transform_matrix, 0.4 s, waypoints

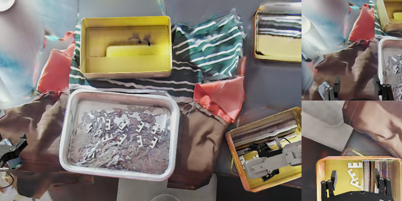R 214 -215 101, -17 37 -91, 91 41 0, 69. L 222 469 183, 69 0 -72, 8 -99 7, 63. Camera 186 86 1000, 21 2 -98, 8 -100 0
right matrix: -0.378 0.910 -0.170 0.214 0.833 0.415 0.367 -0.215 0.405 -0.003 -0.915 0.101; gripper: 0.069
left matrix: 0.715 0.084 0.694 0.222 0.112 -0.994 0.005 0.469 0.690 0.075 -0.720 0.183; gripper: 0.063

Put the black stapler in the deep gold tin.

right matrix: -0.378 0.910 -0.169 0.214 0.833 0.414 0.367 -0.215 0.404 -0.002 -0.915 0.101; gripper: 0.070
left matrix: 0.717 0.503 0.482 0.183 0.443 -0.863 0.242 0.509 0.538 0.040 -0.842 0.098; gripper: 0.062
